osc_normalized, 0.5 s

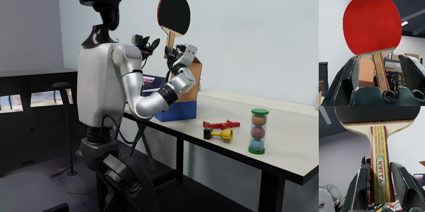R 198 -127 291, 27 76 59, 94 -9 -32, 27. L 216 -2 327, 9 -79 61, -99 -1 12, 49. Camera -491 -902 317, 62 75 -23, 77 -64 0

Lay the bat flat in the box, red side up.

[0.071, 0.206, 0.128, -0.004, -0.173, 0.081, 1.00, 0.000, 0.000, 0.000, 0.000, 0.000, 0.000, -0.25]
